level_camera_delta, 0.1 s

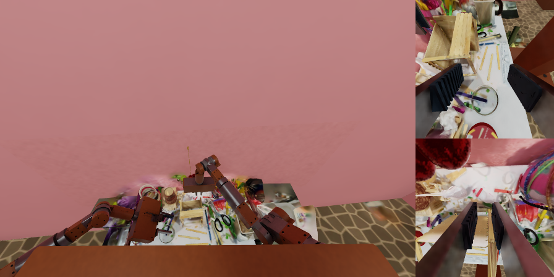R -46 764 403, -6 99 15, 99 5 9, 18. L -175 735 233, 72 69 4, 6 0 -100, 58. Base. Camera 879, 0 66 75, 100 -1 0

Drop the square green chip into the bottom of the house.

R503510502499501500499 L507498506500500499498 B500500500
